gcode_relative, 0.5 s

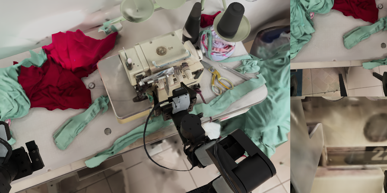R 363 -189 119, 99 0 -14, 0 -100 0, 98. L 272 268 315, 47 -2 -88, -1 -100 1, 98. Camera 62 7 1059, 31 -12 -94, -35 -94 0

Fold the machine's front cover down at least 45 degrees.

T1 G91 G1 X0.2 Y-0.3 Z0.3 A-0.1 B0.2 C-0.1 S80.2
